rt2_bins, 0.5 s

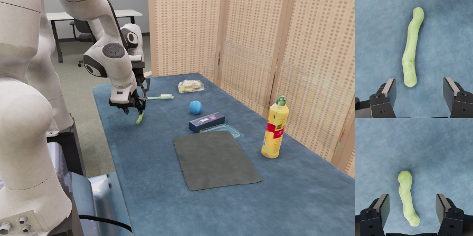R 325 148 71, 20 39 -90, -90 44 -1, 49. L 367 277 72, -7 -42 -90, -98 18 -1, 50. Camera 184 -825 573, 29 83 -48, 94 -33 0

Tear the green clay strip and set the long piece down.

0 134 132 116 127 128 123 106 130 124 116 127 128 135 105
